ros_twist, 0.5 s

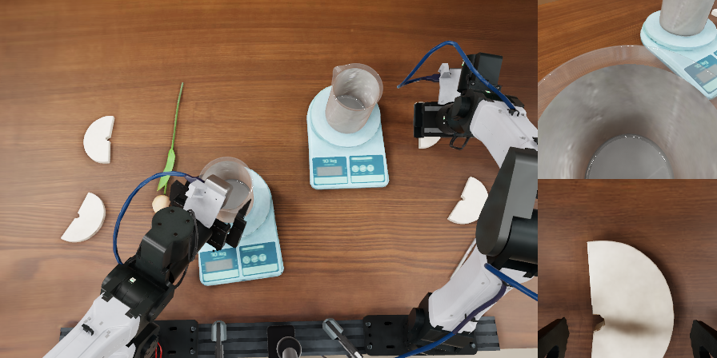R 416 -329 28, 35 -1 -94, -2 -100 0, 74. L 247 94 120, 75 -48 -45, -53 -85 0, 89. Camera 29 29 889, 30 -2 -95, -2 -100 1

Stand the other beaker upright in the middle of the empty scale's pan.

right_twist: {linear: {x: 0.002, y: -0.001, z: -0.014}, angular: {x: 0.00, y: 0.02, z: 0.01}}
right_gripper: {position: 0.074}
left_twist: {linear: {x: 0.000, y: 0.000, z: 0.003}, angular: {x: 0.00, y: 0.00, z: 0.00}}
left_gripper: {position: 0.048}
